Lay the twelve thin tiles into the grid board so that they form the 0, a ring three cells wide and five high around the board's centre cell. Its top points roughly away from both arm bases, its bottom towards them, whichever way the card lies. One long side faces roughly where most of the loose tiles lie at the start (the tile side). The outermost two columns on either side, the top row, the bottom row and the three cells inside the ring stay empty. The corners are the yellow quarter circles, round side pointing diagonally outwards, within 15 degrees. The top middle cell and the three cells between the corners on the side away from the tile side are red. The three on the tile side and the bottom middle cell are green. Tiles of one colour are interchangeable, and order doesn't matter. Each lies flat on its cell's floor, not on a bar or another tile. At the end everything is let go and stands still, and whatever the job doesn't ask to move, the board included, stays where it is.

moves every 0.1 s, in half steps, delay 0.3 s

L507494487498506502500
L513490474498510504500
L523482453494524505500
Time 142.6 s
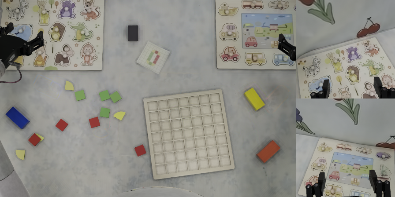C579 R587706330479554581597501525071e575704208 L425713334524559577596499472071e433704214

L533478436492536505500
L530470424493544507500
L537468415491550507500e389444458
L535468414491550511500e387432460
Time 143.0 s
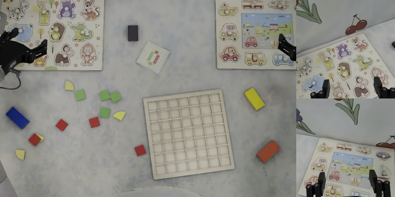C579 R587706330479554581597501525071e575704208 L430710327533561572591499459071e427702211

L532472410491550513500
L532474422493544509500
L525478437495536509500
L519486454495526509500
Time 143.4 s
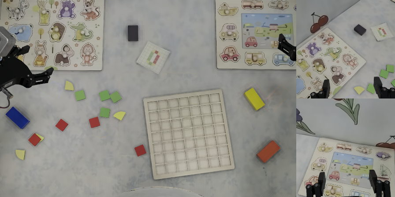C579 R587706330479554581597501525071e575704208 L438702310553567553571500430071e407692205

L512490464497518506500e459452491
L507494477498512502500e469460491
L503500488498506502500
L501502494
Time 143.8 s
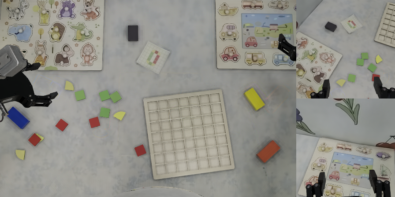C579 R587706330479554581597501525071e575704208 L444697297561571536551500414071e395681201

Le492490499
Le494490499
hold
hold
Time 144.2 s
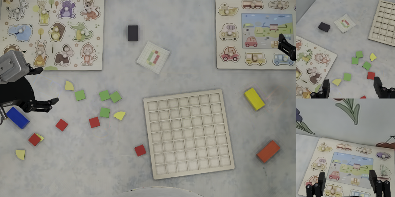C579 R587706330479554581597501525071e575704208 L445697296561571534549500413071e392677200

hold
L510516503500500502500
L521534504498500504500
L541564505496500504463e491490505
L553584508495498507463e493494511
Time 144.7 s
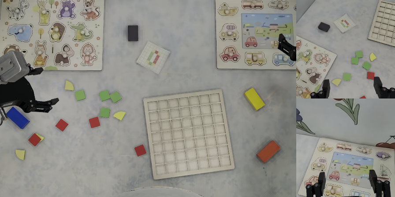C579 R587706330479554581597501525071e575704208 L445698296561572534549500413071e391676200

L565608503493498509474
L573614508495498507492
L579618507492498505500
L580616511493496507500
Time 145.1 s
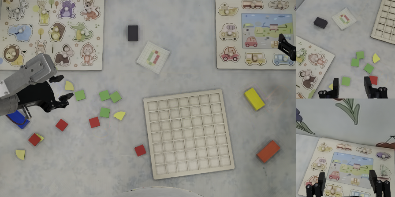C579 R587706330479554581597501525071e575704208 L454715298555576534551502414035e392678203

L572598510493496507500
L563580507494498505500
L549552509
L545532505496500500500
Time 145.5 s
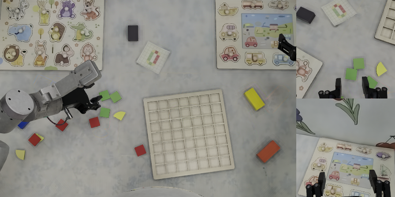C579 R587706330479554581597501525071e575704208 L469738300550580532553500415034e399686209

L525518505
L513514505
L502508502
hold
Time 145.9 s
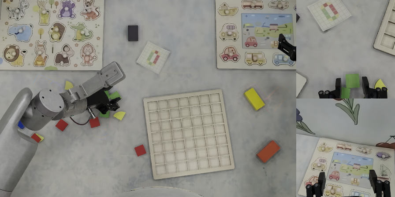C579 R587706330479554581597501525071e575704208 L477746302549582530554499416034e405692213

hold
hold
L500516500
L500532498
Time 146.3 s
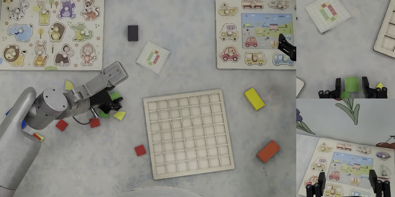C579 R587706330479554581597501525071e575704208 L477747302549582531554499416034e406693213

L499532494
L499522494
L500514498
L500512498
L500510498
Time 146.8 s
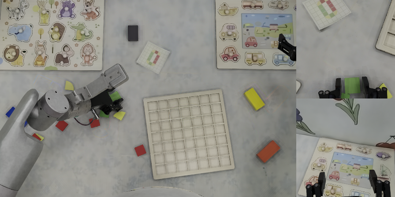C579 R587706330479554581597501525071e575704208 L477751302549582531554500416034e407693212

L500508498
L500506498
L500506498
L500506498
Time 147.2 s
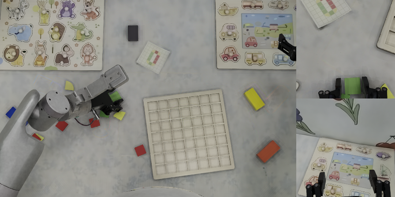C579 R587706330479554581597501525071e575704208 L477753302549582531554500416034e408694212

L500504498
hold
hold
hold
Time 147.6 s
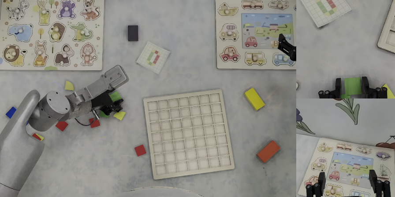C579 R587706330479554581597501525071e575704208 L477753302549581531554500416033e408694212

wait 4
L500504498
L500504498
L500504498
L500504498
L500504498
L500504496
L498504496
L498504496
L500504496
L500504498
L498504496
L498504496
L500504496
L500504496
L498504496
L498502496
L500500496
L500500498500500502487
L500500498500500502487
L500500498500500500491
hold
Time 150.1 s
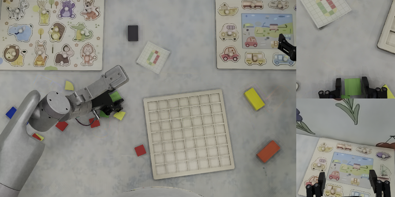C579 R587706330479554581597501525071e575704208 L478754302549582531554500416029e408694212

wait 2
L498492500
L500486500
L500488502
L502492504
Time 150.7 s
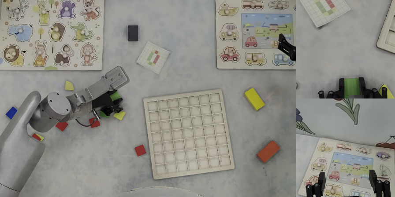C579 R587706330479554581597501525071e575704208 L477754301548582531554500416023e408694212

L502496504
L502496502
L502496504
L502496504
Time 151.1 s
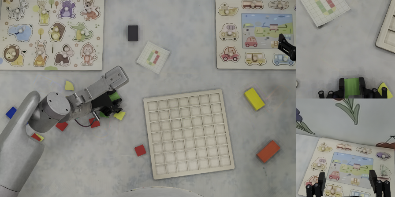C579 R587706330479554581597501525071e575704208 L477752301548582531554500416023e407693212

L502496502
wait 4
L504480498
L509462493500504500500
L537456474500512500500
L563458455500518500500
L591476433500522500500
L604492424500524500500
L613498417500526500500
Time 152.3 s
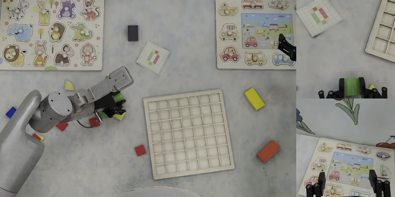C579 R587706330479554581597501525071e575704208 L484744296551582527548499412023e407693213

L612498419502526500500
L613498417500526498500
L613498417500524500500e558530514
L597504431500522500500e557526508
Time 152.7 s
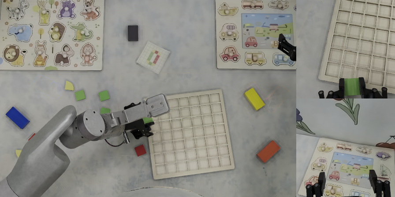C579 R587706330479554581597501525071e575704208 L503744282554582519534500406023e411696215

L584510438498520498500
L552522464500512500500
L534528476500510500500
L513528489
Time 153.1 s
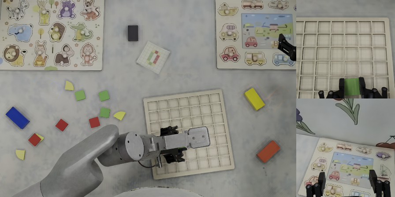C579 R587706330479554581597501525071e575704208 L526745265557582509517500401023e421701218

L506520495
L502510500
L500504500e507502487
Le505502487
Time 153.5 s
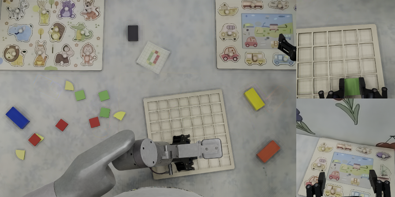C579 R587706330479554581597501525071e575704208 L530749262557582507512499401023e425702218

hold
hold
hold
L502506498
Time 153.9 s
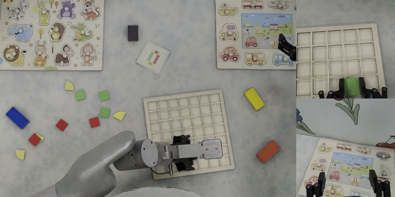C579 R587706330479554581597501525071e575704208 L530749262557582507512500401023e426703217

L503510494502498500500
L503508494
L503506492
L502506498
L502508498e510502485
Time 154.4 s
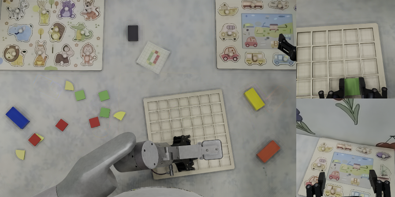C579 R587706330479554581597501525071e575704208 L530751262557582508513500401023e426703215

L500506498e510502485
hold
hold
hold
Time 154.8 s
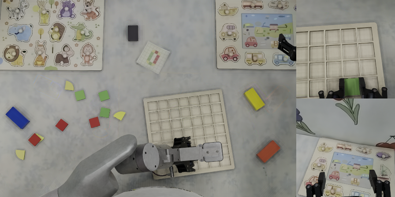C579 R587706330479554581597501525071e575704208 L531752261557582508513500401023e427703214

hold
hold
L500500502
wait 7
L500498500500500500511
L500500500500500500511
L500500500500500500508
hold
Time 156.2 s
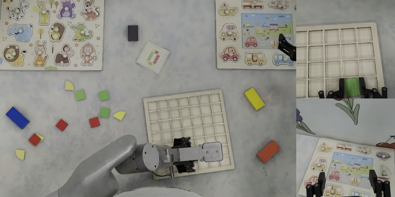C579 R587706330479554581597501525071e575704208 L531752261557582508513500401024e428703213

hold
hold
hold
L494482501
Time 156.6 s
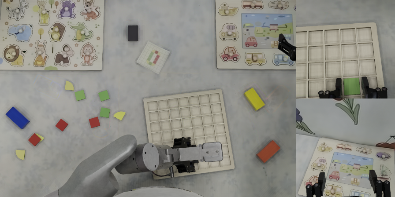C579 R587706330479554581597501525071e575704208 L531752261557582508513500401033e427703213

L490462501
L452456501500496498500
L418460501502492496500
L383482497500488498500e421454422
L369496495500486498500e419438404
L358506492498482498500
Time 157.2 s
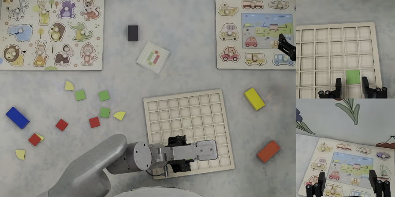C579 R587706330479554581597501525071e575704208 L524745262558581509515500401033e422700211

L356506494500478498500
L356504494500472498500
L356506492500466500500
L356506492498460500500
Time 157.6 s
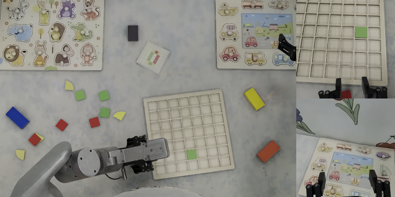C579 R587706330479554581597501525071e575704208 L499743262559579516526500403033e407688194

L356506488498454498500
L356506490500448498500e555426395
L356510488498442500500
L362506491500438500500
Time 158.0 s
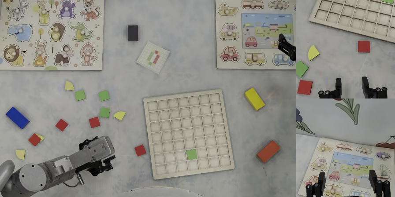C579 R587706330479554581597501525071e575704208 L467742263554576535553501415033e403668172

L368504493500436500500
L375504494500436498500
L381502495502436498500e599514467
L401504495502446500500e588522480
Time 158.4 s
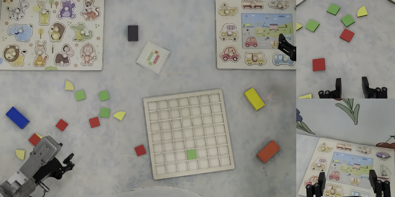C579 R587706330479554581597501525071e575704208 L439743262536576555584500445033e418659156

L417502499504454500500
L444508500502466500500
L462516500500476500500
L482516502502486500500
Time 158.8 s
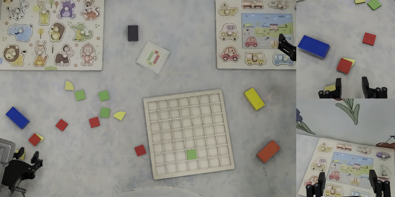C579 R587706330479554581597501525071e575704208 L418743262512574566598500482033e433661151

L492514501502492500500
L498508500e486496500
Le482492500
L504502498
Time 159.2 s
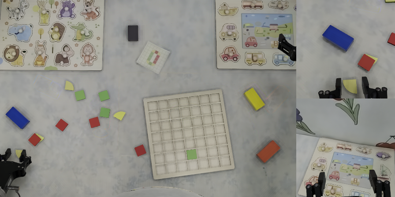C579 R587706330479554581597501525071e575704208 L413746262504574567600500493033e437663151

L502502498
hold
hold
L500516504
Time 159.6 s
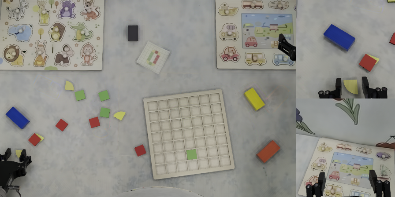C579 R587706330479554581597501525071e575704208 L412747262504574567600500494033e436663151

L499530508500502500500
L497526512
L497518510
L499514506e485504506
L500512502e484502504
L502510500
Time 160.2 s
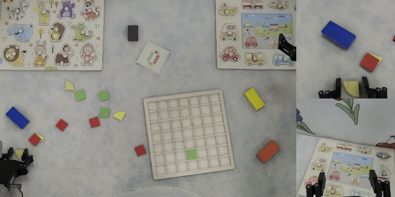C579 R587706330479554581597501525071e575704208 L412751263504574567600500494033e434666152

L500506498
hold
hold
L500502502500502500486
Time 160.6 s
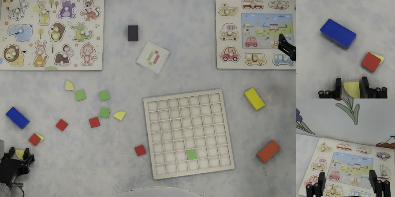C579 R587706330479554581597501525071e575704208 L412754263504574567600500493033e433666153

L500502502500502500486
L500500500498500500491
hold
hold
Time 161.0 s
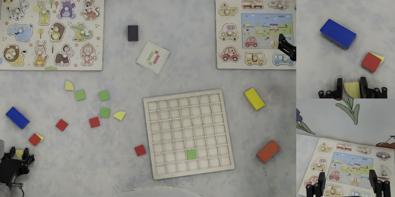C579 R587706330479554581597501525071e575704208 L412754263505574567600500493023e432666153

hold
L500494500500500500507
L500488500
L500492500
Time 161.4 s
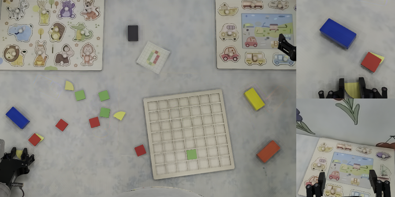C579 R587706330479554581597501525071e575704208 L412754263505574567600500493023e432666153

hold
hold
hold
L506480501500506498500
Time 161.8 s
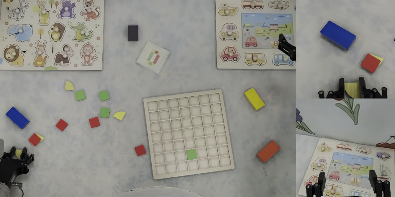C579 R587706330479554581597501525071e575704208 L412752263504574567600500493023e432665153

L510460503500512500500
L546454511500530502500
L583458519500546500500
L616476527500556500500
L630494532500560500500
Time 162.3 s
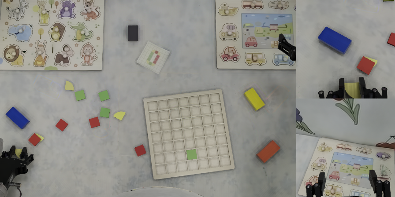C579 R587706330479554581597501525071e575704208 L417746265512574566598500483023e427663154

L641498537500562498500
L639498539502560500500e434556576
L641496539502556500500e448568588
L641494540502552498500
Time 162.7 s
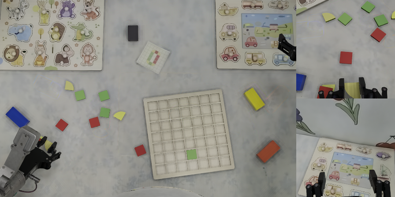C579 R587706330479554581597501525071e575704208 L438744269534575557586499449023e416664159

L640494543504548500500
L638496543504546500500
L639494541502542500500
L638494543502538500500
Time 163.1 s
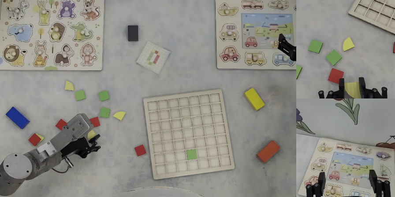C579 R587706330479554581597501525071e575704208 L470744277555575537556499417023e405679181

L642492542504536498500
L642492544504534500500
L621504537502526500500
L598514531502522500500
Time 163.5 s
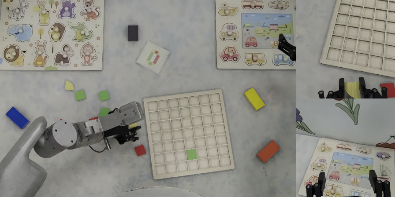C579 R587706330479554581597501525071e575704208 L499744283564575520531499405023e409693206

L563530519502516500500
L538532514502510500500
L515530506
L506518503500502500500
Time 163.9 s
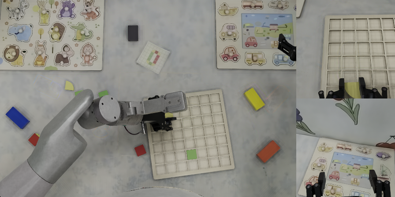C579 R587706330479554581597501525071e575704208 L519747289567574510515500401023e419700224

L502510502
hold
hold
hold
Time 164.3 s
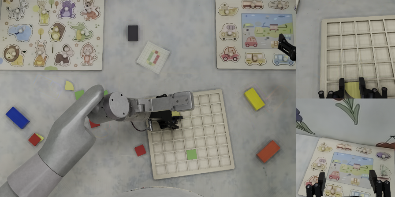C579 R587706330479554581597501525071e575704208 L521752290566574509513500401023e422701227

hold
hold
hold
L500498500
L500498498500496500500
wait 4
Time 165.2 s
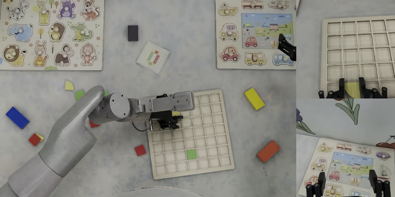C579 R587706330479554581597501525071e575704208 L521751289566574510514500401023e423701226

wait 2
L500500500500500500514
L500500500500500500511
L500500500500500500507
hold
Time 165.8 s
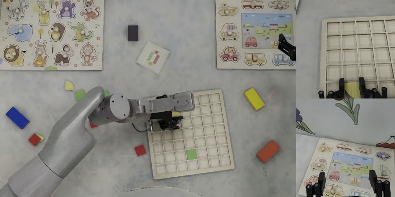C579 R587706330479554581597501525071e575704208 L521751289566574510515500401026e423701226

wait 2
L494480499500498500500
L488462497500496500500
L447460490500488502500
L411466482498480504500
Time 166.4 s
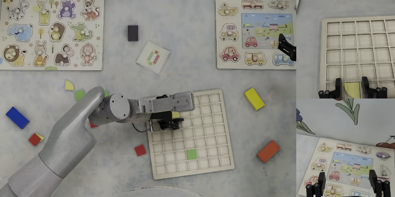C579 R587706330479554581597501525071e575704208 L521750289566574510515500401034e421700224

L377486476499476506500
L364498473498474504500
L356506468496472504500
L356504468497472506500
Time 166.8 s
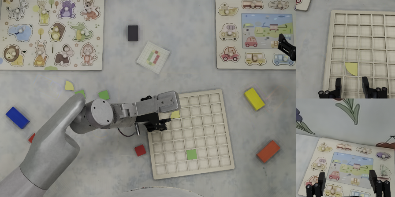C579 R587706330479554581597501525071e575704208 L508743288564575517525500403034e414697217

L356506468497472506500
L356506468497472506500
L353506466495472507500
L353504466494472505500e506438411
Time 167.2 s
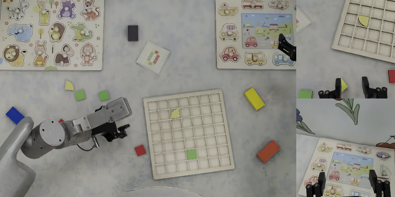C579 R587706330479554581597501525071e575704208 L476743282556577530546500411034e402684194

L354504468496472504500e519448419
L354506468494470505500
L374510472494476505500
L395510478496480504500
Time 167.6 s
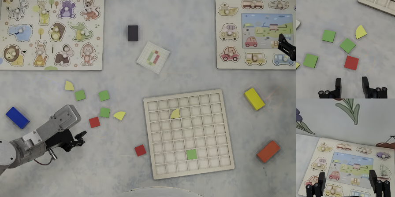C579 R587706330479554581597501525071e575704208 L447743277547579538563500422034e400672178

L430520484498484502500
L454530489498488500500
L479526494498494500500
L492516499
